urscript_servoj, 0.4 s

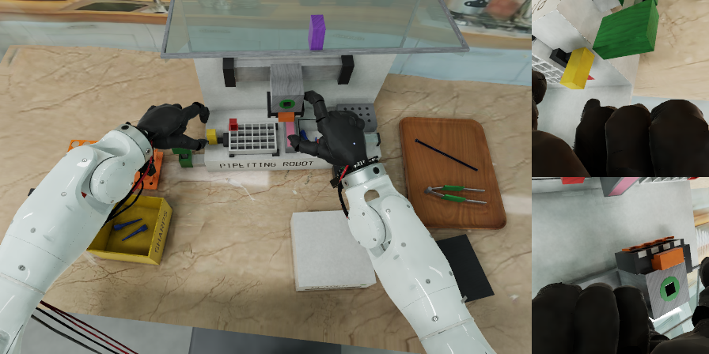R joints -74 -72 58 -74 -54 -10 -23, 563 -36 176, 39 83 -40, -87 18 -47, 65, tips -50 -98 188, -31 -187 208, -24 -119 108, -11 -113 98, 0 -120 88. L joints 72 -53 -62 -81 38 -7 -11, 553 181 114, 9 -63 -77, 99 13 1, 41, tips -51 126 202, -39 172 197, -32 128 106, -16 126 95, -5 130 83. Camera 164 13 777, 41 3 -91, 9 -100 1
servoj([-1.2927, -1.2583, 1.0186, -1.2985, -0.9485, -0.1677, -0.3965]) # right
rq_move(79) # right
set_thumb([-0.050, -0.098, 0.188]) # right
set_index([-0.031, -0.187, 0.208]) # right
set_middle([-0.024, -0.119, 0.108]) # right
set_ring([-0.011, -0.113, 0.098]) # right
set_little([0.000, -0.120, 0.088]) # right
servoj([1.2515, -0.9171, -1.0747, -1.4087, 0.6655, -0.1196, -0.1946]) # left
rq_move(139) # left
set_thumb([-0.051, 0.126, 0.202]) # left
set_index([-0.039, 0.172, 0.197]) # left
set_middle([-0.032, 0.128, 0.106]) # left
set_ring([-0.016, 0.126, 0.095]) # left
set_little([-0.005, 0.130, 0.083]) # left

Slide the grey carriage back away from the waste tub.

servoj([-1.2862, -1.3326, 0.9702, -1.2962, -0.9915, -0.1080, -0.3914]) # right
rq_move(81) # right
rq_move(132) # left
set_index([-0.039, 0.171, 0.197]) # left
